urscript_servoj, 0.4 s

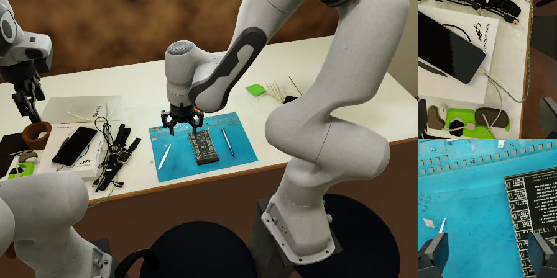R joints -42 25 69 -149 -47 151 35, 348 -59 75, 0 4 -100, -21 -98 -4, 61. L joints 0 -40 0 -155 1 112 45, 319 312 304, -4 2 -100, -100 1 5, 85. Camera -337 37 849, 62 -17 -76, -26 -96 0
servoj([-0.7415, 0.4317, 1.2104, -2.5955, -0.8264, 2.6290, 0.6146]) # right
rq_move(71) # right
servoj([-0.0018, -0.7040, -0.0072, -2.6993, 0.0168, 1.9512, 0.7816]) # left
rq_move(0) # left

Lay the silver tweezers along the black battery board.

servoj([-0.5083, 0.4215, 1.1294, -2.5454, -0.7810, 2.5918, 0.9439]) # right
rq_move(149) # right
